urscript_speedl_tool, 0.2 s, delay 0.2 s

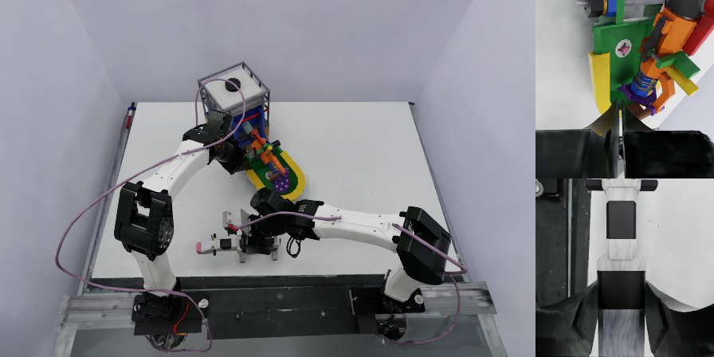R -35 871 314, -70 72 -5, -8 0 100, 44. L -44 836 552, 36 84 41, 65 -54 53, 0. Camera 981, 2 86 52, 100 -2 0

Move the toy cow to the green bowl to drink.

speedl(in_tool([0.053, 0.002, -0.050, -0.01, -0.02, 0.00]), a=5) # right
rq_move(255) # right
speedl(in_tool([0.001, 0.002, -0.002, 0.00, 0.00, 0.00]), a=5) # left
rq_move(255) # left
